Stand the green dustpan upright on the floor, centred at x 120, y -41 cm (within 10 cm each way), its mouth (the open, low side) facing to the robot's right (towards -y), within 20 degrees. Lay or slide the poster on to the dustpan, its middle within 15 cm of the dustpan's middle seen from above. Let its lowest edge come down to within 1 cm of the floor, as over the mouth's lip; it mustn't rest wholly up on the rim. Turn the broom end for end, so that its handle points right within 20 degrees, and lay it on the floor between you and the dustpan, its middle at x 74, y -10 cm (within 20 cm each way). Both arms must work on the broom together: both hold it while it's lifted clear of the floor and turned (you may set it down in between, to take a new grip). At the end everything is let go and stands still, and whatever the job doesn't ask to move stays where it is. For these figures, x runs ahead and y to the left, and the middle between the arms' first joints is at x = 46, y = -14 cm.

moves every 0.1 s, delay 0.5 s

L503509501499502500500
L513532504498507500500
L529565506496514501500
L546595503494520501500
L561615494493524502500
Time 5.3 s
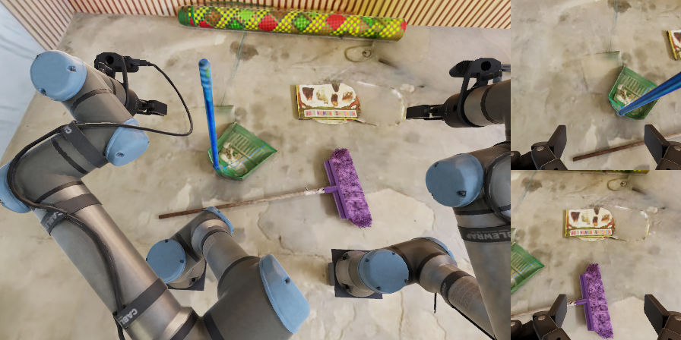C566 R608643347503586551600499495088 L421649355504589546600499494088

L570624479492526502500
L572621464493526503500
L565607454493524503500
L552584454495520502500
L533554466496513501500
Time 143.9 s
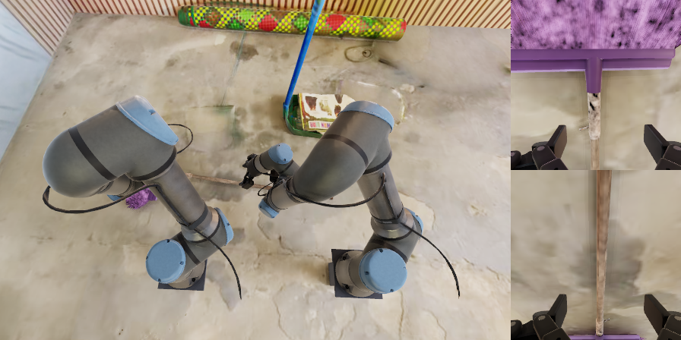C566 R480769357451587507485499401087 L402767369503599514515485598087

hold
hold
hold
hold
hold
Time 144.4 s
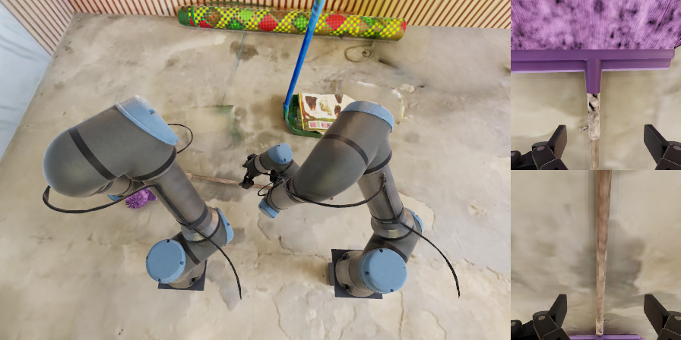C566 R480769357451587507485499401087 L402766369503599515515485598087

done
